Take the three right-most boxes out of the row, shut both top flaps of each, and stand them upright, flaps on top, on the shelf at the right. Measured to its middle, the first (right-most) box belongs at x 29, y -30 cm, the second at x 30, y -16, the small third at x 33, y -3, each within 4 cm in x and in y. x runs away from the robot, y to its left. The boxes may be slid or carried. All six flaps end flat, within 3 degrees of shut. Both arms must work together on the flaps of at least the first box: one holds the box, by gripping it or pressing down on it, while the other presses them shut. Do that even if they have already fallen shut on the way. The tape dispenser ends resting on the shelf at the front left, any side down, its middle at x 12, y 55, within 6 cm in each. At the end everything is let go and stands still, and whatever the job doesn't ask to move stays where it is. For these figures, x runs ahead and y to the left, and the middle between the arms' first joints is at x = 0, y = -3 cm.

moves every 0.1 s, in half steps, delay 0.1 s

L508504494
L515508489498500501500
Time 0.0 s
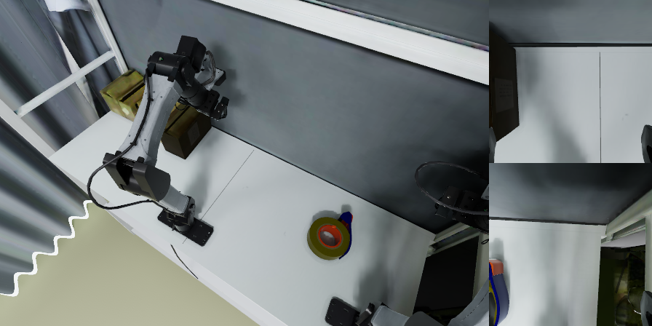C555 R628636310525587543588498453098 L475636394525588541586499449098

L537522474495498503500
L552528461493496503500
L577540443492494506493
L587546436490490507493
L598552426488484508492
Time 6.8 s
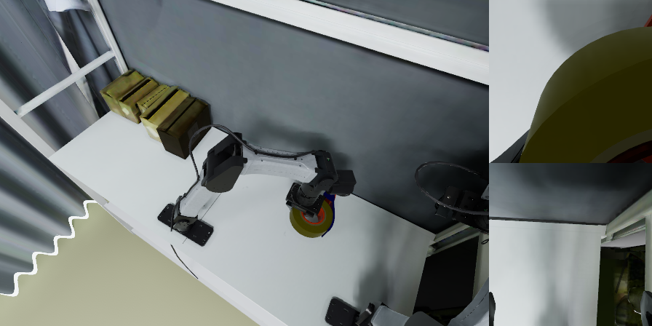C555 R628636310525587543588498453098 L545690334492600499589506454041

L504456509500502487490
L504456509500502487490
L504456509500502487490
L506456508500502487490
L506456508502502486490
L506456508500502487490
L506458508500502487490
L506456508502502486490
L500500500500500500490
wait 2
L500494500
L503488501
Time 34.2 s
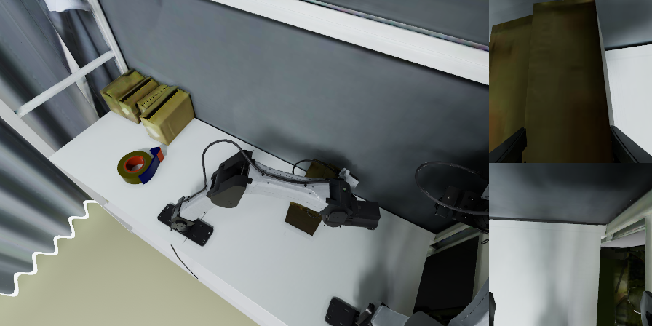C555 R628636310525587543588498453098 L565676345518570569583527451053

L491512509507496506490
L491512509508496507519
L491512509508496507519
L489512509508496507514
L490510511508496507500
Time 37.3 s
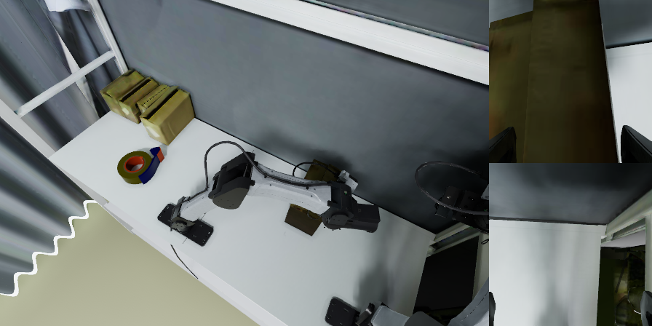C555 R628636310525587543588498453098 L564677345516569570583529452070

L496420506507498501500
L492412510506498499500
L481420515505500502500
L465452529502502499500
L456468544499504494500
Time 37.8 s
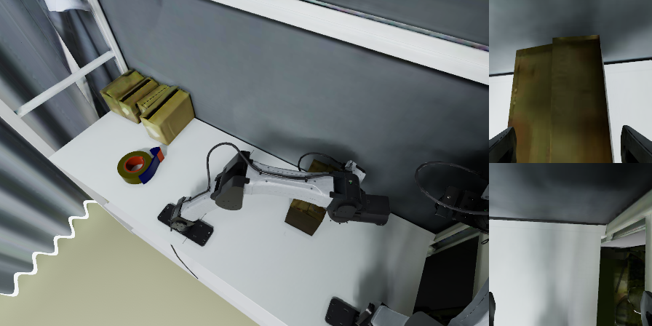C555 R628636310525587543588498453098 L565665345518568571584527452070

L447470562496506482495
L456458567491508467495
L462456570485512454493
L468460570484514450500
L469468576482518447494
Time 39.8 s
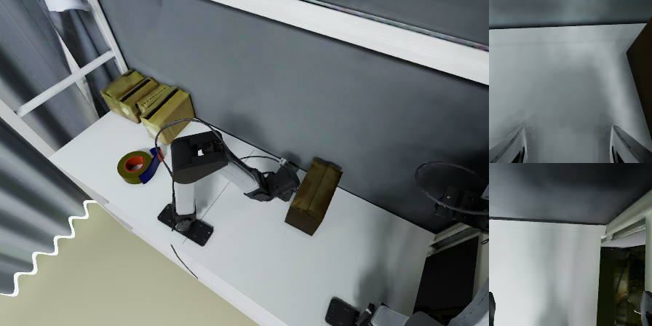C555 R628636310525587543588498453098 L542708370546569556581494442057

L606470462503498483500
L607476455503498488500
L604480454500496491500
L600484454501496493500
L585486461500494496500
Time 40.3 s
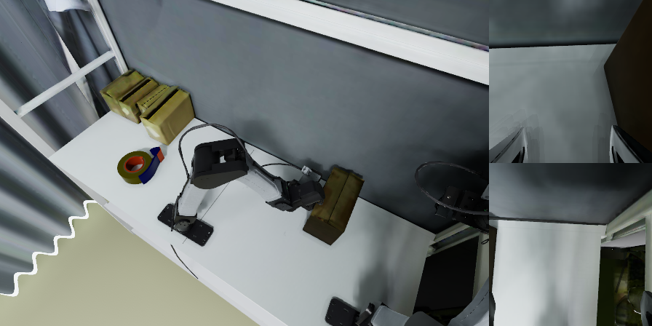C555 R628636310525587543588498453098 L563706361551566556579489440056

L572490465
L575492461
L587492455
L597492449
L597492447501500497500
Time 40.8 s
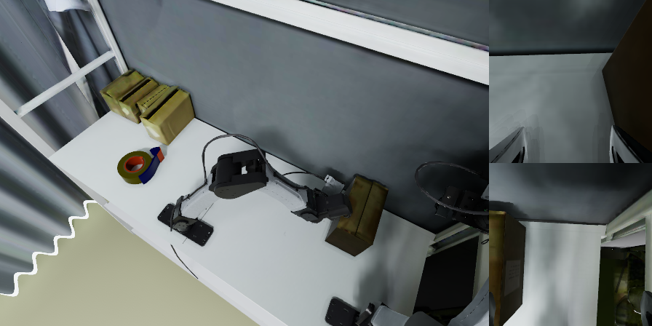C555 R628636310525587543588498453098 L581705352551565556580489441056

L575494457
L559496466
L539498480
L528496485
L516496491
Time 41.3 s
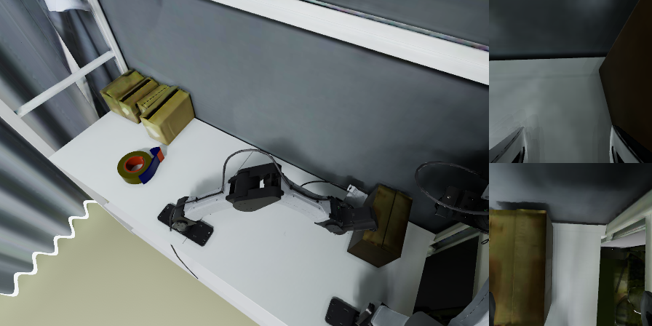C555 R628636310525587543588498453098 L595705344552565556580488441056

L508494494
L506494495
L507494497
L509494496
L509492496
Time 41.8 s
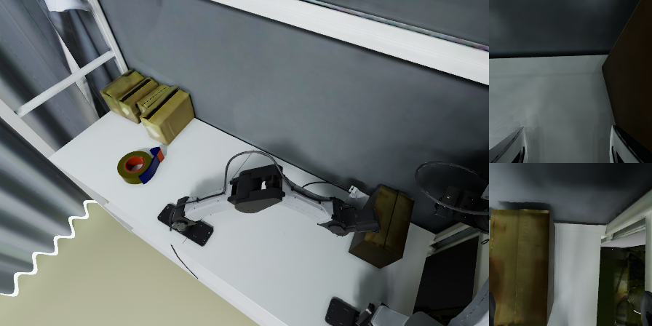C555 R628636310525587543588498453098 L596706344550566556580489441056

L509492496
L509492496
L510492498
L510492498
L510492498
L507492497
L507492497
R495508498502500504500 L503484501
R491518495501500506500 L497474503
R476542491505500515489 L486444508
R464558488508500523489 L478416514
R450578481514500531481 L479366512
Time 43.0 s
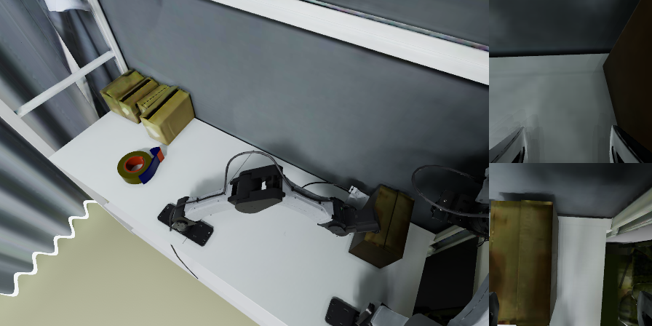C555 R626641309520589542589502454091 L595706344549566557580491441056

R442588483519500537486 L492322506501500493500
R441590485522500538483 L501302506500502491500
R444582493521500537490 L503300505500502491500
R454562501520500530489 L495334498502508499500
R462548504521498526493 L492368493504516505500
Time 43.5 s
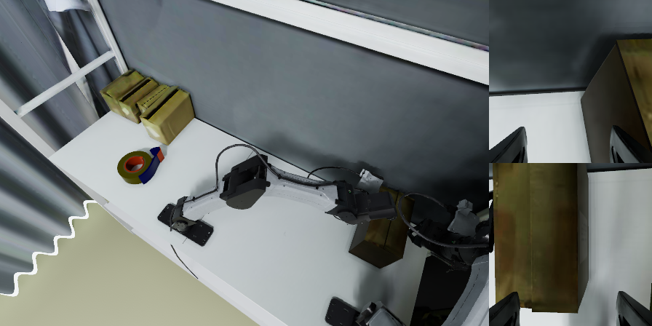C555 R615661302500589545585524453064 L597678344552564556580487441056

R475528507517498518494 L503414472507536510500
R481518507515498513500 L516448453508554514500
R486504508512498508500 L533466432509574511493
R490500507509498505500 L548464418510586507493
R494496505507498501500 L554462416509586500494
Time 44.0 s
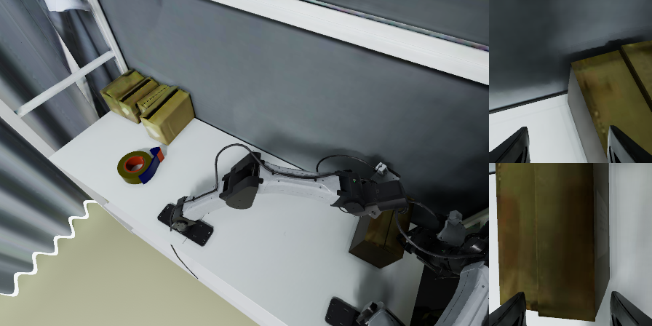C555 R611668302491586550581535454057 L599670339558567546565496424052

R495498504505498502500 L556456415507584497500
R495498503 L550456426506572493500
R492498502 L547458434505564491500
R492498502 L542468448502548490500
R494498501 L534482460501538493500
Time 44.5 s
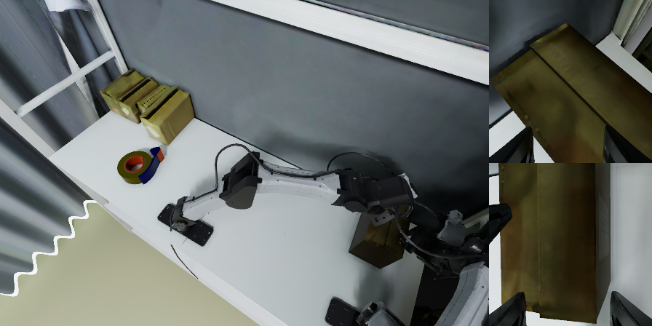C555 R611667303491586551581536454057 L605668328569569523532501405048

R494498501 L525490473499526494500
R494498501 L518486481499518494500
R494498501 L516482486498512492500
R494498501 L515480489498510492500
R494500501 L515480489498508492500
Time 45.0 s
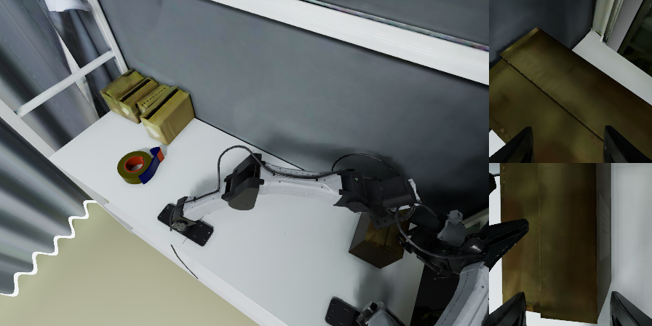C555 R611667303491585551581536454057 L607668324571569515519502402048

R494500501 L516480491498508492500
L514482492498506492500
L512484492498506492500
L512484492497506493500
L512484492497506493500
L512484492498506492500
L511484491498506492500
L512484492497506493500
L512484492498506492500
L512484492498506492500
L512484492497506493500
L513484494498506492500
R499510503 L514488498498508492500
R498520505500502500500 L519490502497510493500
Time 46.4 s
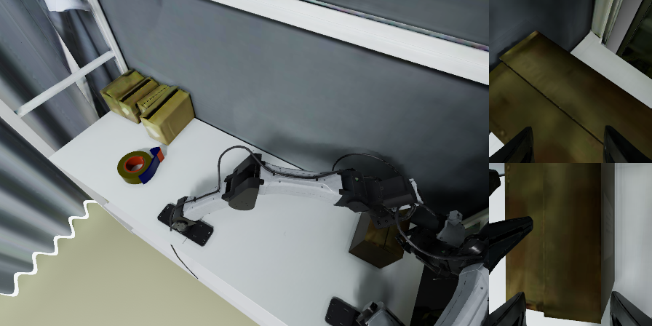C555 R610667303490585552581537455057 L608668324571569515518502402048

R500534509 L518490501497510493500
R501540511502506499500 L519490498497508493500
R505542511501506497500 L518486501498506492500
R509540509503506497500 L517480503498506490500
R513530509502506495500 L515480504498506490500
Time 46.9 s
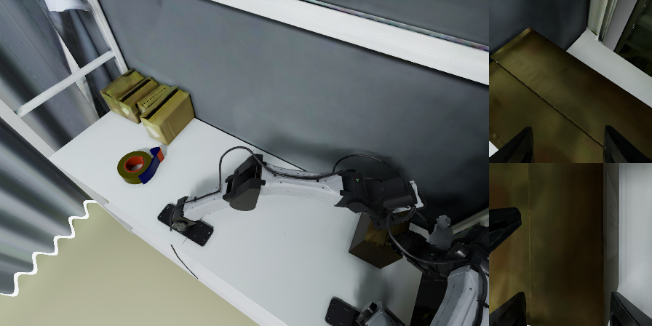C555 R609675303488585552580539455057 L608669324571569513516502401048

R514524507502504495500 L514480502498504490500
R512512508502504495495 L515488504498504490500
R511508504500504496495 L515496504498504490500
R512508501497504497494 L515508504498504490500
R511508499497504497494 L512520503498504492500
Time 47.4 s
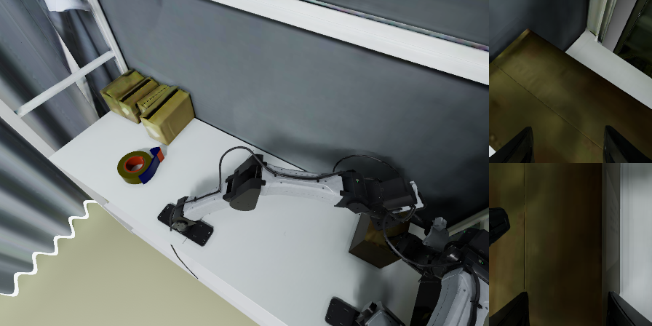C555 R609678304489583554581539456053 L609670323571569513516502401048

R511510499495504498494 L512518503498504490500
R513510499494504496494 L515510504499504487500
R512510497495504498494 L511510504498504490500
R512510497494504496494 L503516505498504496500
R510512498495504498494 L498516505
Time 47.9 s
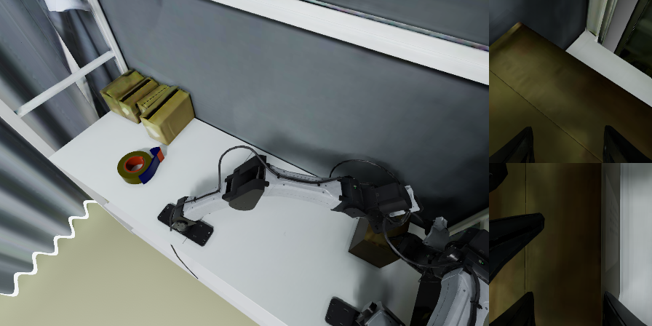C555 R609678304489583555581540456045 L611674323574566512516501401048

R510512498493504499494 L494516507
R509512496493504499494 L494516505
R509512496493504499494 L492516506
R507512497493502499494 L492516506
R507514497493502499494 L492516506
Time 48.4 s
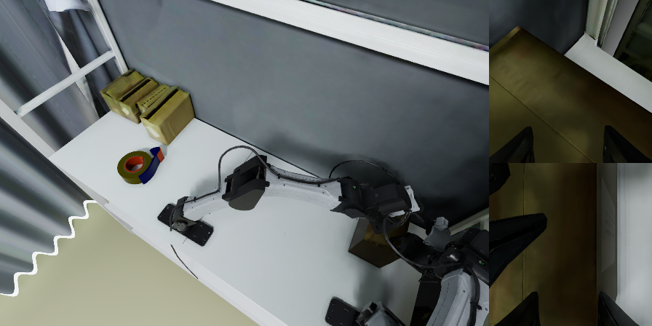C555 R609678304491583556581539455039 L611674323575565512516500401048

R505514497493502499494 L492516506
R505514496494502501494 L492516506
R505514496492502502495 L492516506
R503516497492502502500 L492516506
R503514497492502502500 L492516506
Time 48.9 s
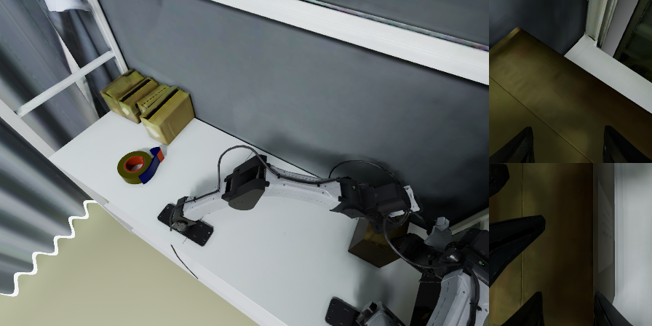C555 R610677304492583556581538455035 L611674323575565512516500401048

R503514497494502501500 L492516506
R503514497494502501500 L492516506
R503514497492502502500 L492514506
R503516497492502502500 L492516506
R503516497492502502500 L492514506
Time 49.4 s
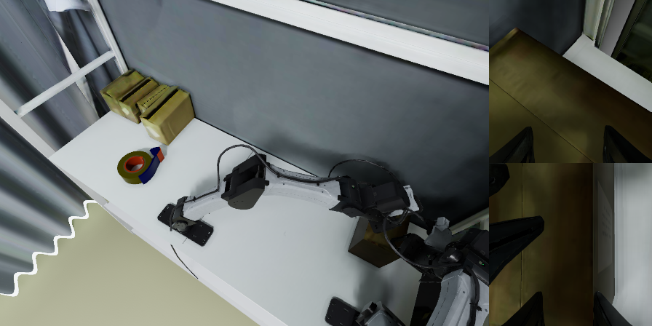C555 R610677304492583556581538455034 L611674323576565510513500401048

R503510497492502502521 L490504507
R503506497492502502521 L488492508
R503494497494502501512 L482460508
R503480497 L478428510
R507446497494502496500 L459412517499494503500
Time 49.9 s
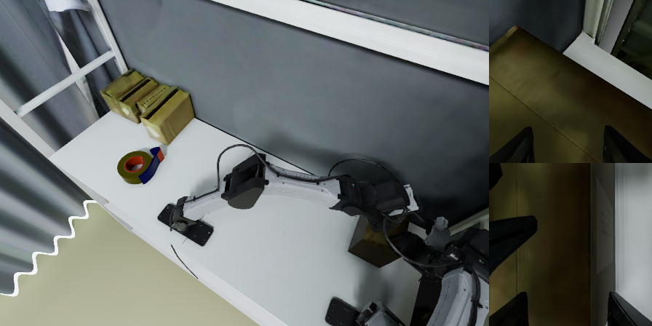C555 R610678304490583554580539455054 L610674324573567510513500401048

R513416499494502492500 L452396520498492496500
R530394497488502479519 L429400533498484490500
R541392492479502468519 L411398545497478484500
R549406486472502462524 L389404564496470482505
R553420482470504459514 L387406576496466478505
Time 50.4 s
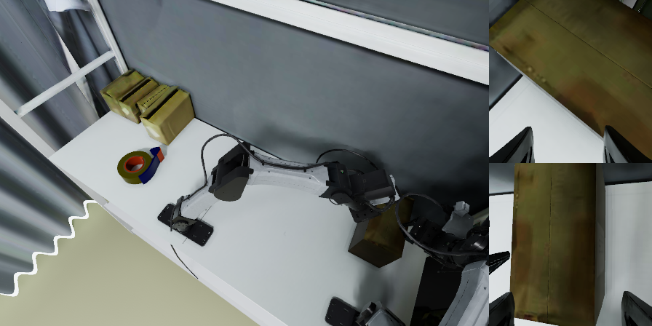C555 R614659307500584554585528455076 L592673331562577514519503402048

R549442477471506465516 L388410582497462475506
R543454478474506468509 L389414584499460474500
R533470481478504475508 L389418584499460474505
R527478483483504482500 L387424585500462476500
R520488486487504486500 L383430586501462478506
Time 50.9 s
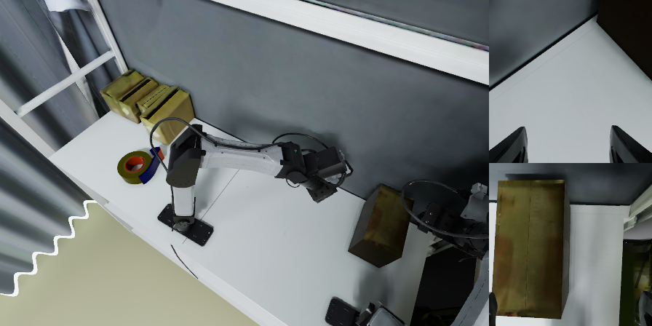C555 R621647306517588545588507453097 L561670348554580525540502408057

R516492491490504492500 L378438585501462482500
R513494494492502493500 L375444584500462487505
R511494495495502494500 L373450583501464488500
R510494498496502495500 L370456582502466490505
R510492498496502495500 L369460578502470490500
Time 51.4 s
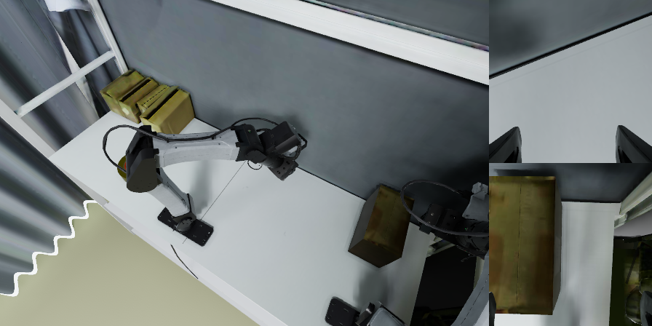C555 R622647305520589542588503453098 L531666366546581537563500422065

R510492498496502495500 L370462577502476490500
R510492498496502495500 L372464576504480489500
R510492498497502495500 L378466574503484488500
R510492498497502495500 L385466570505490487500
R508494498 L396466570507496486506
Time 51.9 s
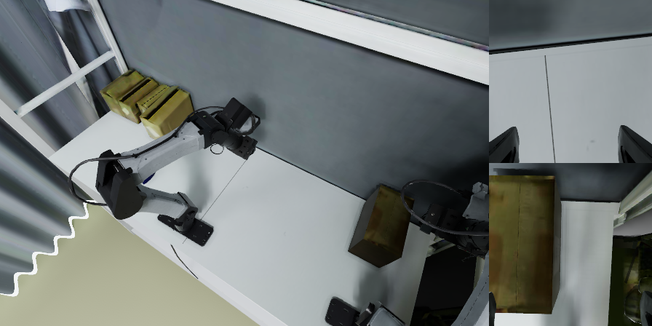C555 R623646304520589541588502453098 L498666384534583544581498441067

R508494498 L402466569510500484506
R508494498 L407464571512504483500
R506494499 L406464574514506483500
R506494499 L404464584517510479500
R506494499 L400456594521510479500
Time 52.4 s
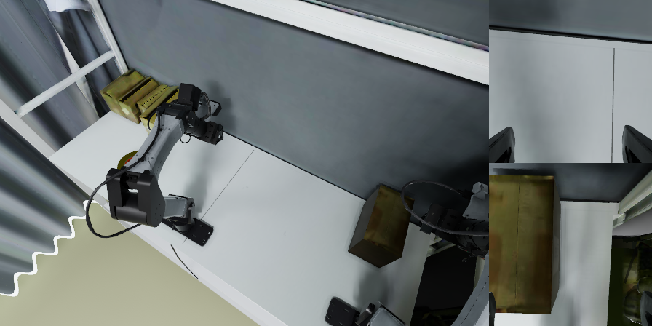C555 R623646304520589541588502453098 L470668397532584544589489456073

R506494499 L397442607527512477500
R506494499 L395438612531514477500
R506496499 L391440614531514477500
L388446611529512478500
L389448608529510478500
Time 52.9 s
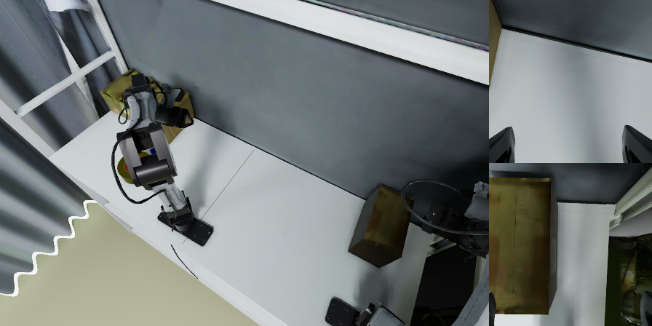C555 R623646304522589541588500452098 L442669415542578547589475462073

L388450606528508480500
L400456594526508484500
L411464585523508487500
L433472566518510492500
L444478556518508496500
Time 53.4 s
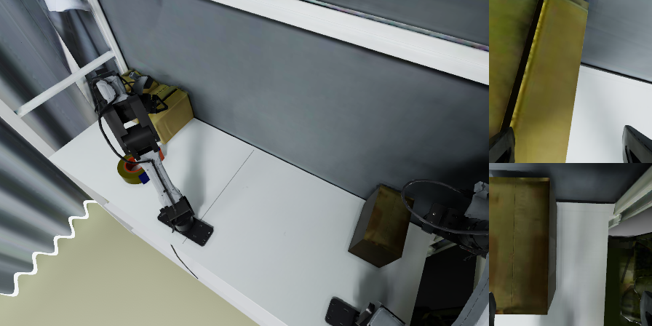C555 R624646304522589541588500452098 L416669432550569552586466463073

L466478540515508500500
L481476531515508500500
L495470527516508501500
L500466524516506501500
L504466522514504502500
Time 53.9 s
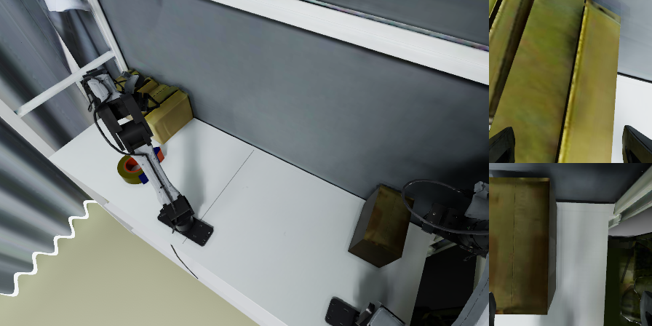C555 R624646304522589541588500452098 L409671436552568552585465461073

L502466523514504502500
L502466523515504504500
L500466524515504504500
L500468524515504504500
L500468524515504504500
L500468524515504504500
L500468524515504504500
L500468524515504504500
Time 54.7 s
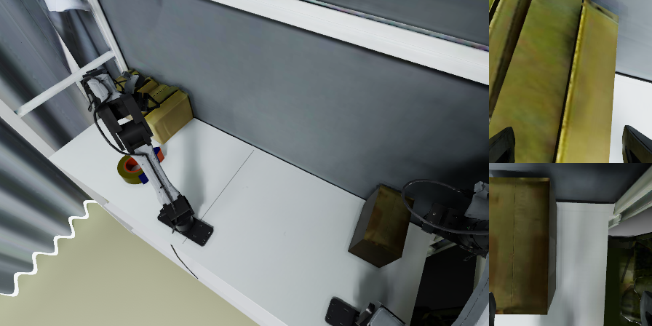C555 R624646304522589541588500452098 L409671436553567552585464460073

L503472521514504502500
L505484515509502500500
L505494511
L504496509
L502496510
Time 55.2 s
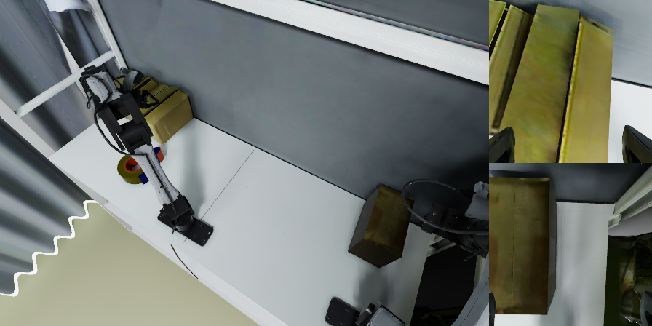C555 R624646304522589541588500452098 L409667438553565554585467458073

L504496509
L504496509
L502496508
L502496508
L504496509
L504496509
L504496509
L502496508
L502496508
L501496506
L501498506
L501498506
L501498506
L503498505
L503498505
L503498505
L503498505
L503498505
L503498505
L502498504
L502498504
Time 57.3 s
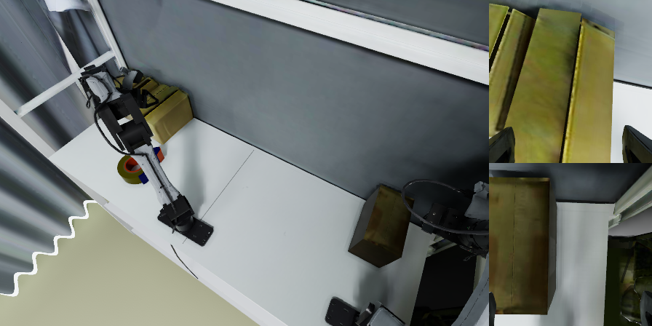C555 R624646304522589540588500452098 L409667438552565555585468458073

hold
hold
L502502508501506502500
L501504513502510504500
L503510521503518507500
L506518523503526507500
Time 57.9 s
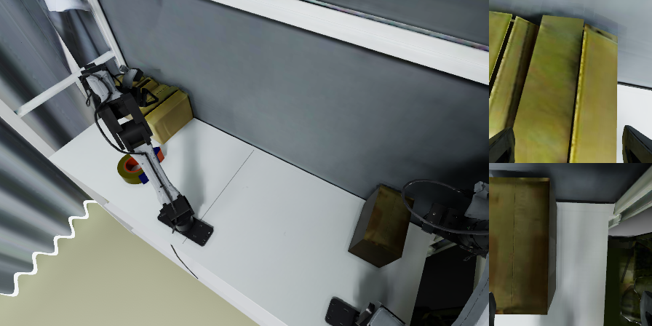C555 R624646304522589540588500452098 L408667440552565556585469456073

L508518516503524507500
L510518507500520504500
L510522493496514502500
L507526492498508501500
L507544490498506501500
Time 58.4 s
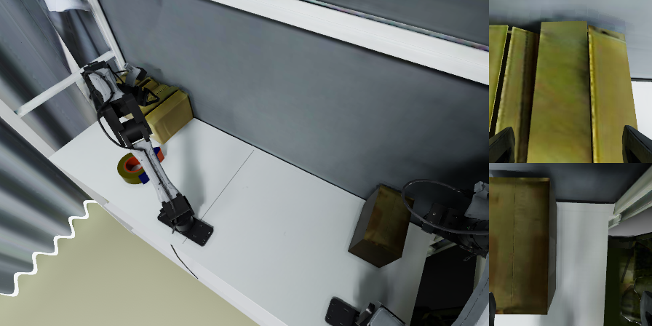C555 R624646304522589540588500452098 L408670445555565552580475446073

L507560490
L504550494
L502532499
L500512500504502505500
L498508496503502505500
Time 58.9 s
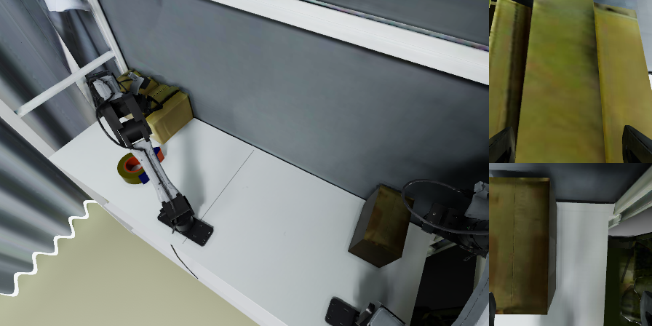C555 R624646304522589540588500452098 L409678444558564550578471445073

L497508495500502509500
L497508493498502510500
L497510493498502510500
L497508493498502510500
L497508493498502510500
L497508493498502510500
L497510493498502510500
L497508493498502510500
L497508493498502510500
L497508493498502510500
L497508493497502508500
L495508494497502508491
L493508494497500508491
L491508495498500510482
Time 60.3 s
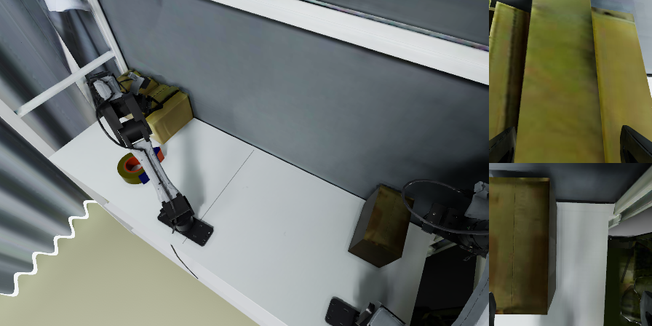C555 R624646304522589540588500452098 L410678445559563550578472444070

L488508497498500510487
L488510497498500510493
L488512497496500511500
L488512497496500511500
L487512495496500511500
L488512497496500511491
L488512497496500511491
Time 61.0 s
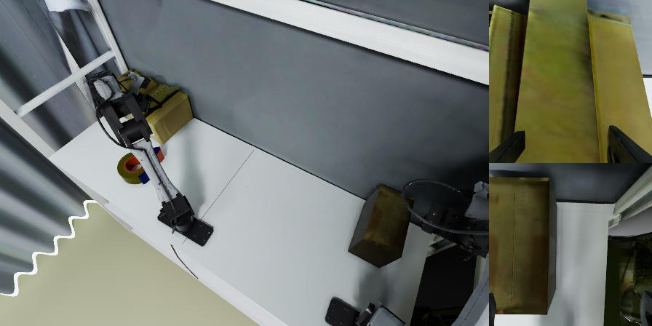C555 R624646304522589540588500452098 L410678445560562551578472443051

L487514495495498509482
L487514495496498511482
L487514495496498511491
L487514495496498511491
L489502494495498509491
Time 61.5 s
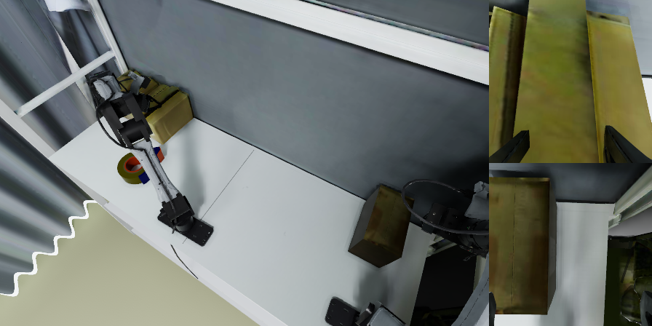C555 R624646304522589540588500452098 L410677445560562551577472443048

L490492492495496509490
L495464485497494508490
L499438478497490508490
L519424465497488508490
L537416452497486503490
L562424443501486497490
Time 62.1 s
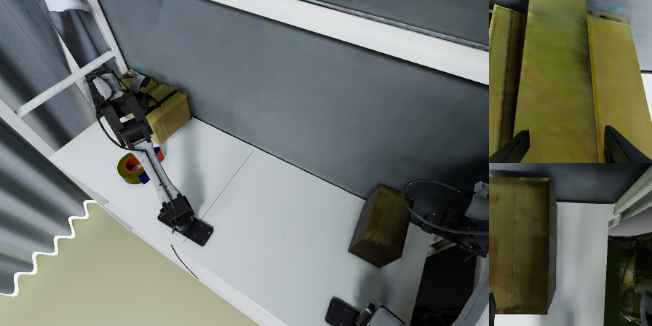C555 R624646304522589540588500452098 L410675443555567550580475446048

L575434443505486496490
L575454452506488495490
L563466465507488497490
L538472482509490496490
L523474492509492496490
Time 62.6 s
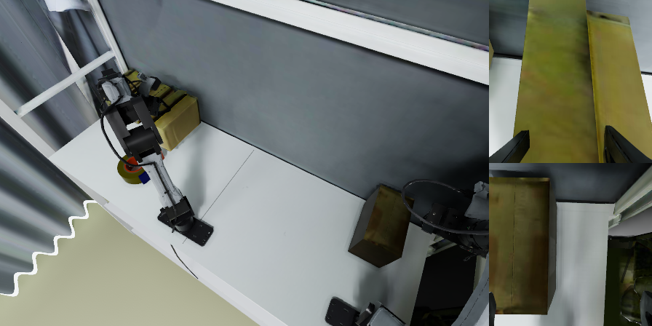C555 R624646304522589540588500452098 L424669429551569551584474452048

L510472502509494496490
L508472503509496496490
L508468503507498497490
L510468502507498497490
L510466502507498497490
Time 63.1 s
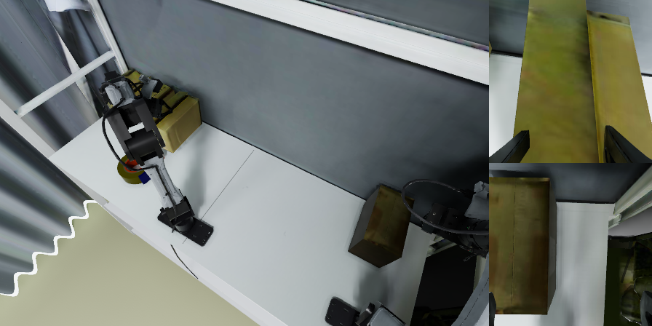C555 R624646304522589540588500452098 L425670428549569553585474454048

L510466502509498496490
L509466500509500496490
L509468500508500494490
L509468500508500494490
L509468500506500495490
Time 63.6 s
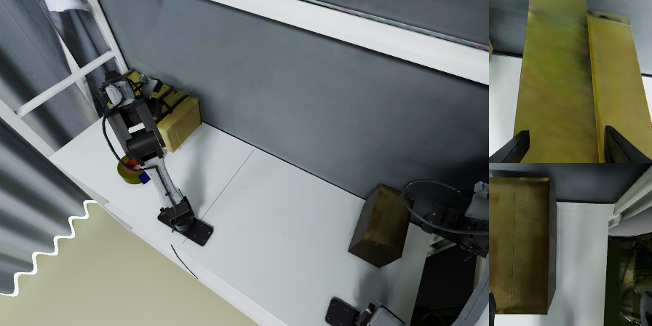C555 R624646304522589540588500452098 L425670429549569553585475455048

L509468500508500494490
L509468500508500494490
L509468500508500494490
L519468493506500495490
L529468487508500494490
L557472467506500495490
L581478452506502495490
L612480433506502495490
L625482423507502497490
